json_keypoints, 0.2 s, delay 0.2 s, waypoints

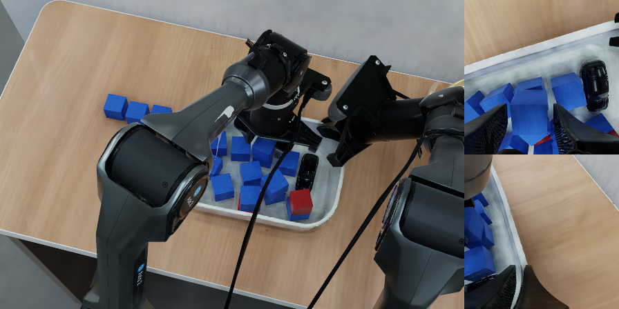R 379 -51 68, 15 66 -73, 94 -33 -11, 10. L 328 37 65, -4 2 -100, -25 -97 -1, 45. Camera -115 -28 959, 41 11 -90, 26 -97 0
{"right": {"points": [360.9, -130.2, 156.0, 365.4, -45.6, 69.8, 393.3, -55.5, 66.7]}, "left": {"points": [332.5, 34.0, 184.9, 319.8, 5.0, 64.6, 336.0, 68.1, 65.4]}}

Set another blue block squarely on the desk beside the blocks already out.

{"right": {"points": [361.3, -129.5, 156.8, 367.5, -46.4, 69.6, 391.2, -54.7, 66.9]}, "left": {"points": [331.4, 33.9, 184.2, 325.7, 26.0, 64.1, 330.6, 45.4, 64.3]}}
